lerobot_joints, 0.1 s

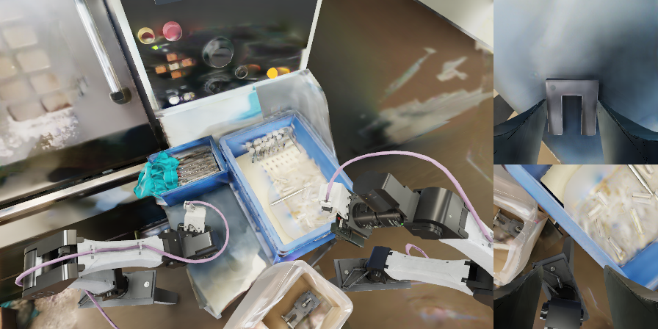R joints 58 57 79 -79 -6 -11, 88 -237 365, 20 52 -83, 94 -34 1, 62. L joints -76 86 42 -32 -27 -63, 110 160 117, 49 -9 -87, -17 -99 0, 50. Camera -96 4 1068, 46 -2 -89, -6 -100 0
{"right_j1.pos": 58.0, "right_j2.pos": 56.6, "right_j3.pos": 78.8, "right_j4.pos": -78.8, "right_j5.pos": -6.1, "right_j6.pos": -10.5, "right_grip.pos": 72, "left_j1.pos": -76.1, "left_j2.pos": 86.3, "left_j3.pos": 41.9, "left_j4.pos": -32.4, "left_j5.pos": -26.9, "left_j6.pos": -63.1, "left_grip.pos": 57}

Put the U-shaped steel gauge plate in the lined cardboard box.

{"right_j1.pos": 56.0, "right_j2.pos": 57.9, "right_j3.pos": 80.8, "right_j4.pos": -79.0, "right_j5.pos": -7.6, "right_j6.pos": -11.5, "right_grip.pos": 72, "left_j1.pos": -76.0, "left_j2.pos": 86.6, "left_j3.pos": 41.8, "left_j4.pos": -32.8, "left_j5.pos": -26.6, "left_j6.pos": -62.6, "left_grip.pos": 9}
